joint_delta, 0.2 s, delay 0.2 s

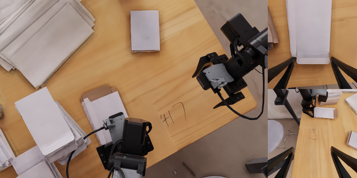R joints 5 99 73 -62 -44 -85, 302 -168 136, -4 69 -72, 100 2 -3, 98. L joints -40 105 61 -30 -11 -30, 307 96 26, 33 -4 -94, -14 -99 -1, 97. Camera 206 120 1264, 17 -11 -98, -52 -86 0

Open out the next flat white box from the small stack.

R500500500500500500501 L500496500506498501491
